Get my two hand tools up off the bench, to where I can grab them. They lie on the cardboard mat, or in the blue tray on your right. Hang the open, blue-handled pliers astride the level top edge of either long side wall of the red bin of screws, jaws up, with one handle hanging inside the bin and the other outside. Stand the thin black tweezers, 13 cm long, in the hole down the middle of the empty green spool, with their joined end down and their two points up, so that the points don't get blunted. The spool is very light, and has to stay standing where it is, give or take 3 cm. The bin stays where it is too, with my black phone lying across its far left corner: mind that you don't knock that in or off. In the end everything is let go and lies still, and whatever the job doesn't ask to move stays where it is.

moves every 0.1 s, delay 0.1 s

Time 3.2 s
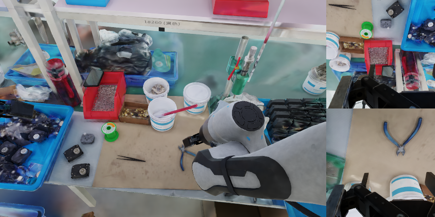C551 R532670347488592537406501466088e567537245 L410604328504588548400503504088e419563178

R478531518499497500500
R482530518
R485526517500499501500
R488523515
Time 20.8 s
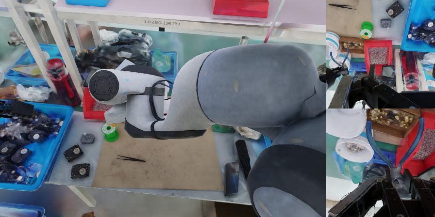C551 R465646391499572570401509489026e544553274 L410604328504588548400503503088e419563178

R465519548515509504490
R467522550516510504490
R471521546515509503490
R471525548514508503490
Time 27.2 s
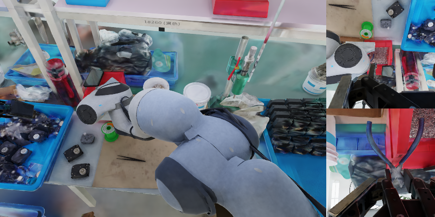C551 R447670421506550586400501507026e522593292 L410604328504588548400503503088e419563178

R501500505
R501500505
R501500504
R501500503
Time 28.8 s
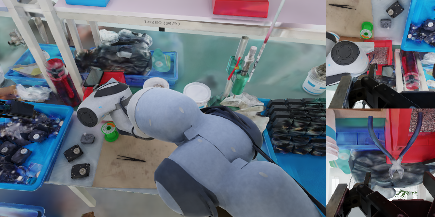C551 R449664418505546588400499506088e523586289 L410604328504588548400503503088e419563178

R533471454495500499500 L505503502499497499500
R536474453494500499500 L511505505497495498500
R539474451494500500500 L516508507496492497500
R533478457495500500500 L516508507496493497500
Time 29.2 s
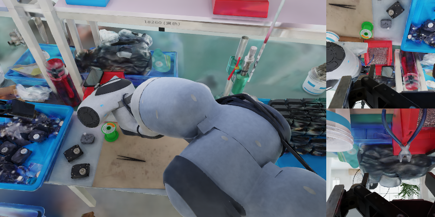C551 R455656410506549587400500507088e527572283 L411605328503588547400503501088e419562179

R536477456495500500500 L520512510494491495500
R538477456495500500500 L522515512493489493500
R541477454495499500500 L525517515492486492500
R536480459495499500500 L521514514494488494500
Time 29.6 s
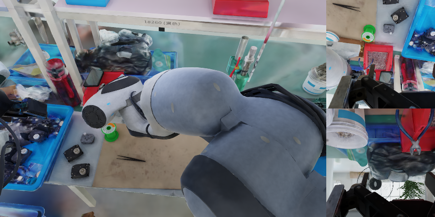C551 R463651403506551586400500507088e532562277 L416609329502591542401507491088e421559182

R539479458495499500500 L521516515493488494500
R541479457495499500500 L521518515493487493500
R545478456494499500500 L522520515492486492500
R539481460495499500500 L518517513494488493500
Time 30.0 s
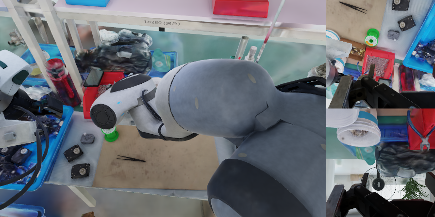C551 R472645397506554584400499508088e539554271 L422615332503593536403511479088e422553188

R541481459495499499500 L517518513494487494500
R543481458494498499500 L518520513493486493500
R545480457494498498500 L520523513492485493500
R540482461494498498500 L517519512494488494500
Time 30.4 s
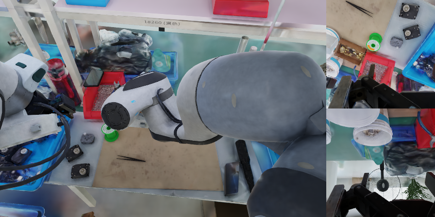C551 R482641391506556583400498509088e546547265 L427622334503595530407514467088e424549195

R542481460494498498500 L516521513493488493500
R543482458494498499500 L517523513493486493500
R546482456493498499500 L518525513492485492500
R540485460493498499500 L516521512494487494500
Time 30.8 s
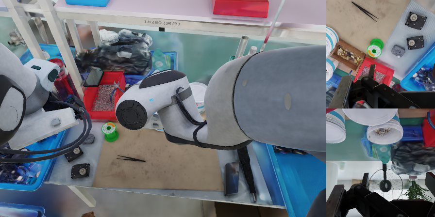C551 R492636385506558581400499508088e554542258 L431629336505597524412516455088e425545202

R541484459493498499500 L516522513494487493500
R542483457493498499500 L516523513493486493500
R545483456493499499500 L518526512492485492500
R538485459494498499500 L515522511493488494500
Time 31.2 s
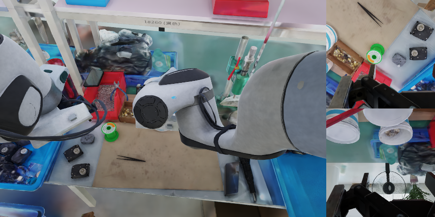C551 R502631379506561579400499508088e562538251 L435636338508598518419517444088e426541211

R539484458494498499500 L516524512493487493500
R540485457494498499500 L516525512493486493500
R544484456494498499500 L517527512493485492500
R537486459495498500500 L515523510494487494500
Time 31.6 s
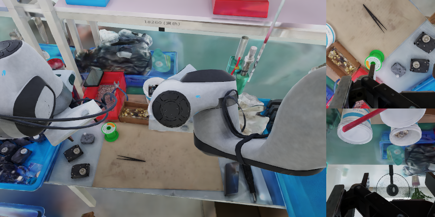C551 R512627374507564577400500509088e570536242 L439643340511599513427517434088e426538219

R538485458495498500500 L515524511493487494500
R539485456494498500500 L516525511493486493500
R542484455494497500500 L517528511492485492500
R536487459495497500500 L515524510494487493500
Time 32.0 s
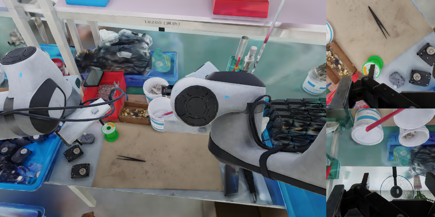C551 R522622368507566575400500509088e578536233 L442651341515599508436516425088e426537228

R537487458495497500500 L515526510493487494500
R537487456495498500500 L515527510493486493500
R540486454494498499500 L517529510492485493500
R534488458495498499500 L514524510494487494500
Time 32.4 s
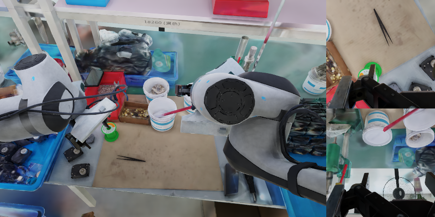C551 R532617362506569572400499509088e587538223 L446659343519598503446513417088e425536238

R534487456495497499500 L514526510493487494500
R534488454495497500500 L515527510493486493500
R536487452494497500500 L516530509492484492500
R528490456495497500500 L514525508493486493500
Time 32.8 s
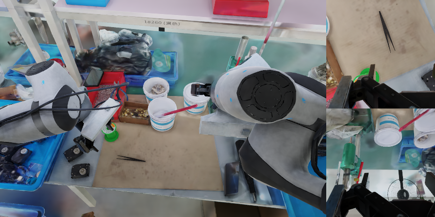C551 R543612356507571570401500510088e595542213 L449667344524597499457510410088e425536247

R516496462496496500500 L515531508492485493500
R505502469497496501500 L516533509492484493500
R498507475496496500500 L516533508492485493500
R496509479496496500500 L515532507493487494500
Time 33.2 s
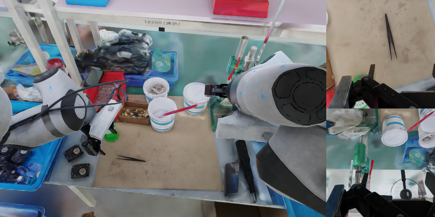C551 R548608351507571570401500510088e601546206 L452676345530595496469505405088e424538257

R496508481496496500500 L514528507495489495500
R497508482497496500500 L513523506496491496500
R498505484498496499500 L512518505497493497500
R500501487 L510513504498494497500
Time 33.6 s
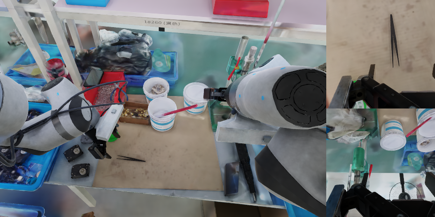C551 R547611349506573568400500508088e602547205 L454684346534594493476502403088e423540266

R501498491 L509511504498494498500
R501497495 L509510504499494498500
R500498499 L509509504499494498500
L509510503499495498500
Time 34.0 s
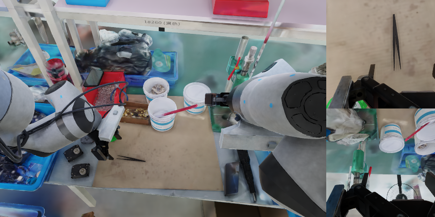C551 R547610346504573568400500506088e605549202 L455686346535593493479501402088e423542270

R499500503e501498506 L508508503499495498500
R499501504e501498506 L507506503499496498500
R499500504 L507503503499497499500
R500499505 L506502503499497499500
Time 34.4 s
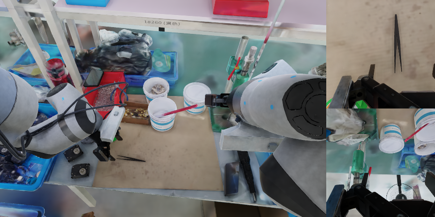C551 R547611345504573568400501506088e605549202 L456688346536593493481500402088e423542271

R501499505 L506501502
R502498505 L505501502
R501498505 L505501501
R501498504 L504501501
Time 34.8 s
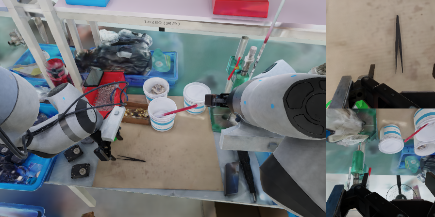C551 R547611345504573568400500506088e606549202 L457688347537593493482499402088e423543272

R500499504 L502500501
R500501503
R499502502
R499502502
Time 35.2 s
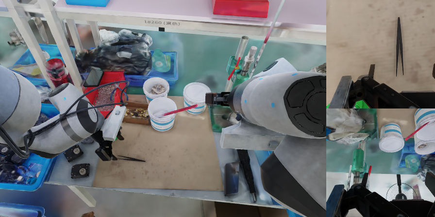C551 R547610346504573568400501506088e606549203 L457689347537593493483499401087e423543272

R499502502
R499501502
hold
hold
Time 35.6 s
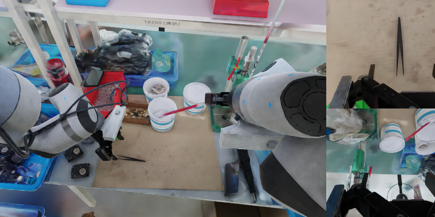C551 R547611346505573568400501507088e605549203 L457689347537593493483499401087e423543272

hold
hold
hold
L503508498501500500478
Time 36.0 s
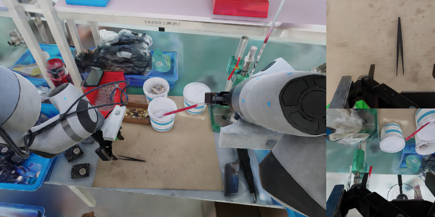C551 R547610347505573568400501507088e605548204 L457689347537593493483499401087e423543273

L507515496501500500478
L510522494500501500460
L511526492500502500468
L510525492500503500472
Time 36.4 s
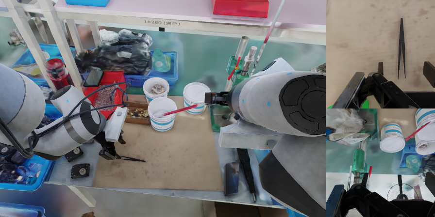C551 R547610347505573568400501507088e605548204 L460692347537593494485499401048e424544275

L507520494501503500488
L505516496501503500500
L504512498501503499500
L504509499501503499500
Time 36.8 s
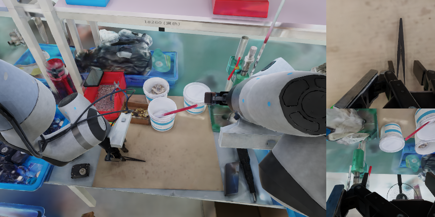C551 R547610347505573568400501506088e605548204 L461698345536593493485499401037e424547280

L504508500501503499500
L504508501501503499500
L503508501502503499500
L503507501502503499500
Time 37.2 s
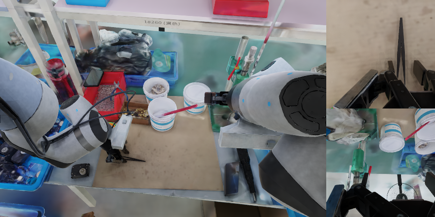C551 R547610347505573568400501506088e605548204 L462700345537593493485499401037e424548281

L502507500501503499500
L502506500501503499500
L501504501501503499500
L501503501501503499500
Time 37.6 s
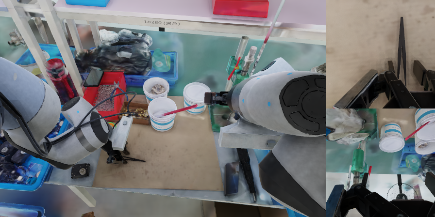C551 R547610347505573568400501506088e605548204 L462702345537593493485499401037e424548283

L501502501501503499500
L501502501502503500500
L501502500502503500500
L500502500
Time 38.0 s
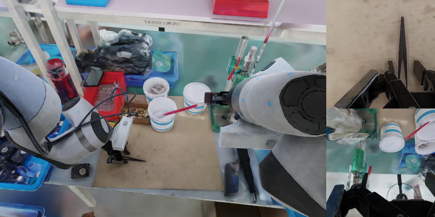C551 R547610347505573568400501506088e605548204 L462702345537593494484499401037e424549283

hold
hold
hold
hold
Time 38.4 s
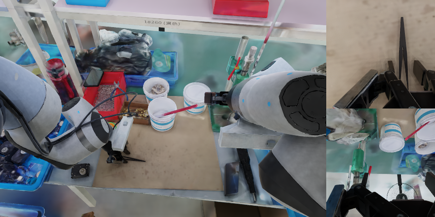C551 R547610347505573568400501506088e605548204 L463702345537593494483500402037e424549283

L500502499500500500463
L500502499500500500463
L500502499500500500465
L498500498499500500482
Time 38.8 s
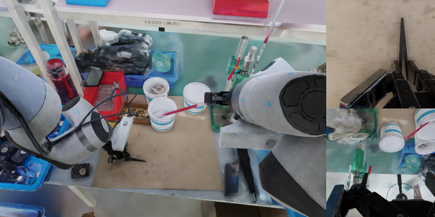C551 R547610347505573568400501506088e605548204 L463701345537593494483501402013e424548283

L498497497499500500487e500498496
L498497497499500500487
L498497497499500500487
L498497497
L498497497
L498497497
L498497497
L497484498500500501490
L495470500500500502490
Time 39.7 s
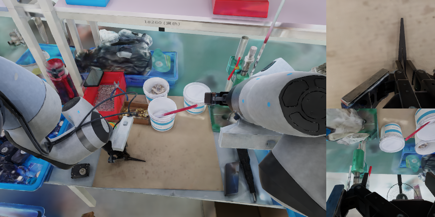C551 R547610347505573568400501507088e605548203 L463701345537593494483500402013e424548281

L493454504503502508490
L491441507507504514490
L490435508509505520490
L490435506511506522490
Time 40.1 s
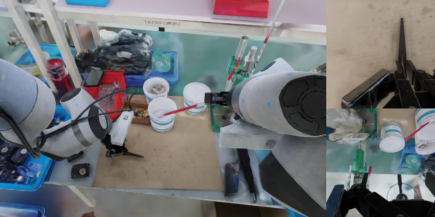C551 R547610347505573568400501506088e605548203 L461690349528596496478503402013e425544273

L488439505512506524490
L485445507513505524490
L483450509513505524490
L482454512513505524490
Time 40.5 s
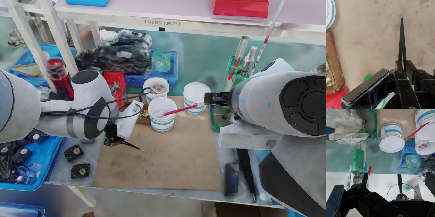C551 R547610347505573568400501506088e605548203 L459674352505600507469508405013e426539260

L482458514513506524490
L484459517513506524490
L486462520513506525490
L487463522514506525490
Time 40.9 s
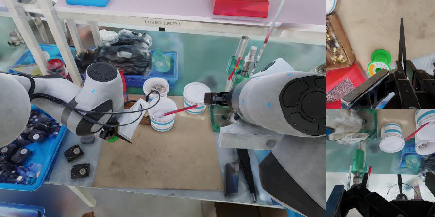C551 R547610347505573568400501506088e605548203 L453664355482597518459510409013e427537253

L487466524514506525490
L486469525515506524490
L486473525515506524490
L486476526515506524490
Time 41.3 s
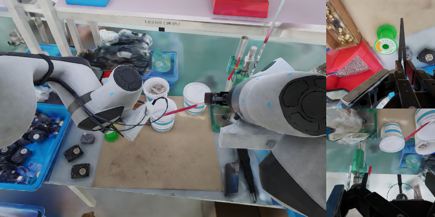C551 R547610347505573568400501506088e605548203 L449656360461587531450509414013e428537251

L488482526515507524490
L491487527515507523490
L494496527515508522490
L497502526514508522490
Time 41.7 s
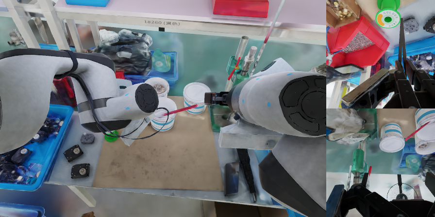C551 R547610347505573568400501506088e605548203 L443652365444569545442506419013e429538254

L500510525514508522490
L503514524514508521490
L508513520511506514490
L511514518509505509490
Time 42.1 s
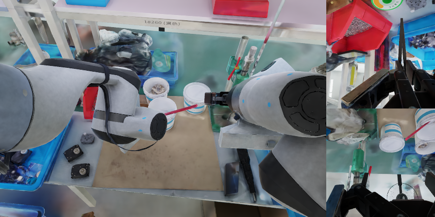C551 R547610347505573568400501506088e605549203 L440655368433550555436500423013e431540262

L511511517507504506490
L509507517507504504490
L509507515507504503490
L510507514507504503490
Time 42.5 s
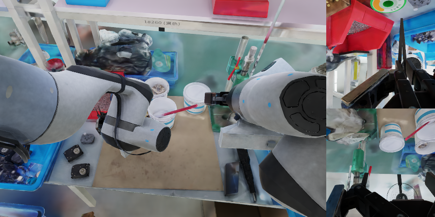C551 R547610347505573568400501506088e605549203 L440659369431544558435497424013e433542269

L510507513507504503490
L510508513506504503490
L511507512506504502490
L511505512505503501490
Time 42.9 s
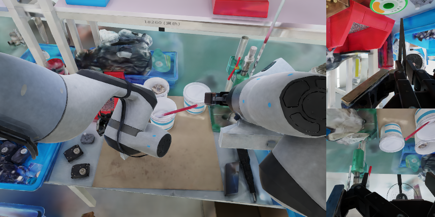C551 R547610347505573568400501506088e605549203 L440661370430540560434496425013e434544272

L511502512505503500490
L510499512505503499490
L510498512505503499490
L510498512505503499490
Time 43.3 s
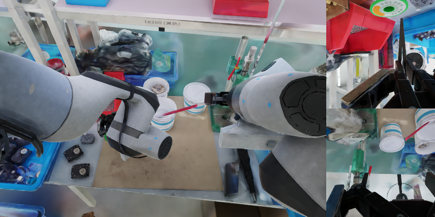C551 R547610347505573568400501506088e605549203 L440662370431539561433496426013e434545274

L508500509504502499490
L506501506
L504502502
L502501501
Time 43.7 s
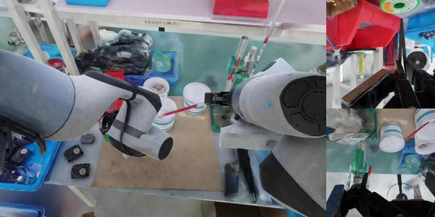C551 R547610347505573568400501506088e605549203 L442662373432537563432499427013e434545275

hold
hold
L499498499
L499499499
L499499499
L499499499
L499499499
L499499499
L498499499
L498499499
L498499499
L498499499
L499499499
L499499499
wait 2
L499501499
L499504498
L499507498
L499509498
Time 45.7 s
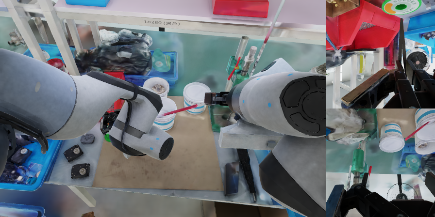C551 R547610347505573568400501506088e605549203 L442662373432537563432499427013e435546275

L500510499501500499490
L500509500
L501508500
L501507501
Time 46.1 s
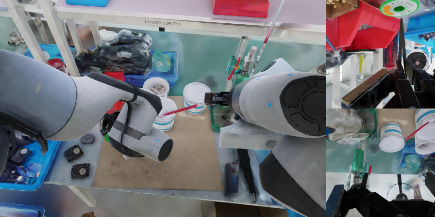C551 R547610347505573568400501506088e605549203 L442663372432537563432500427013e435546276

L501507501
L501507501
L501507501
L501507501
L501506501
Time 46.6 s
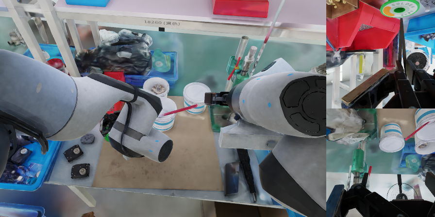C551 R547610347505573568400501506088e605549203 L442664372432537563432500427013e435546276

L500503501
L500501502
L500498502
L500498503
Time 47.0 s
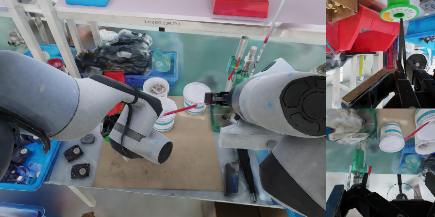C551 R547610347505573568400501506088e605549203 L442665372432537563432500427013e435546277

L501498503
L501498502
hold
hold
hold
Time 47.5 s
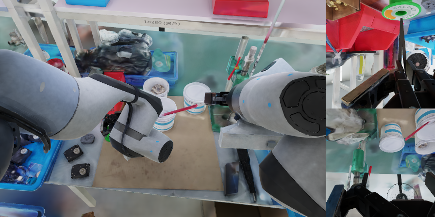C551 R547610347505573568400501506088e605549203 L442664372432537563432501427013e435547277

hold
L498502500
L497503501
L498503501
L499503501
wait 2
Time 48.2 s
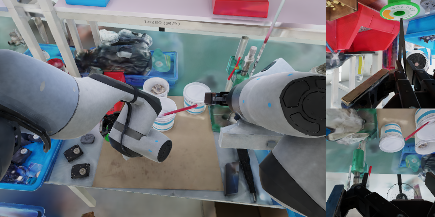C551 R547610347505573568400501506088e605549203 L441665373432537563432500426013e435547277

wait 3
L501501500
L501503500
L501505500
L501506500
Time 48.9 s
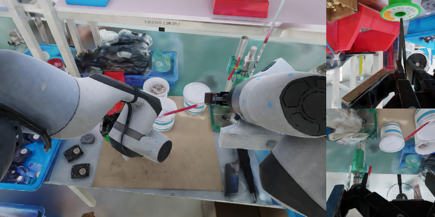C551 R547610347505573568400501506088e605549203 L441665373432537563432500427013e435547278

L501506500
L500506500
L500507500
L500508500
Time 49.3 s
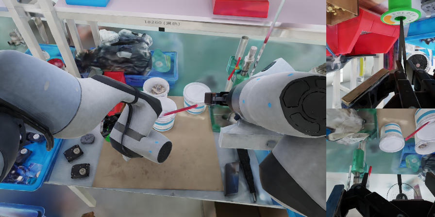C551 R547610347505573568400501506088e605549203 L441667373432538563432500427013e435548279

L500507500
L500508499
L500508499
L500506499
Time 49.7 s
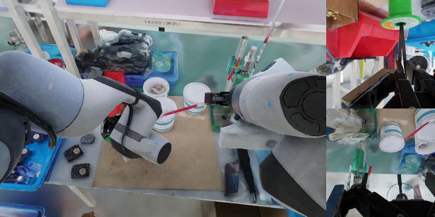C551 R547610347505573568400501506088e605549203 L441670373432538563432500427013e435549281

L500507500
L500507500
L500506500
L500506500
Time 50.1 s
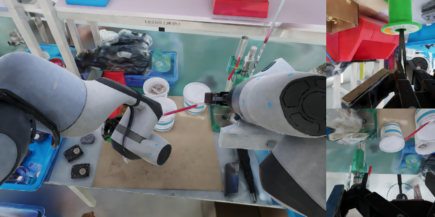C551 R547610347505573568400501506088e605549203 L442672373433538563432500427013e436550283

L500507499
L500505499
L500506499
L500507500
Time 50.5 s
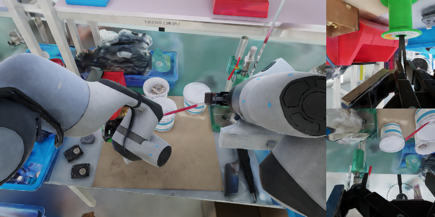C551 R547610347505573568400501506088e605549203 L442675373432538563432500427013e436551284

L499506500
L499507500
L499507499
L500505499
